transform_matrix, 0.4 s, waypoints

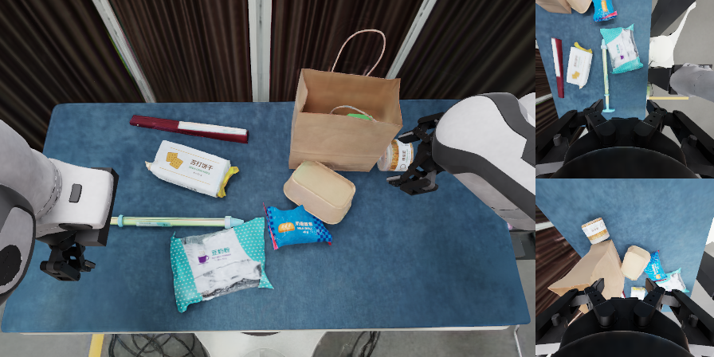R 489 -265 255, 24 39 -89, -93 34 -11, 80. L 328 252 316, 0 2 -100, -100 1 0, 85. Camera 190 -12 869, 39 -1 -92, 0 -100 1
right matrix: -0.261 -0.934 0.244 0.489 -0.857 0.341 0.386 -0.265 -0.444 -0.108 -0.889 0.255; gripper: 0.080
left matrix: -0.013 -1.000 -0.001 0.328 -1.000 0.013 0.015 0.252 -0.015 0.002 -1.000 0.316; gripper: 0.085

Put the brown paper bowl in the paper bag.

right matrix: 0.240 -0.907 0.347 0.455 -0.808 0.012 0.589 -0.241 -0.538 -0.422 -0.730 0.185
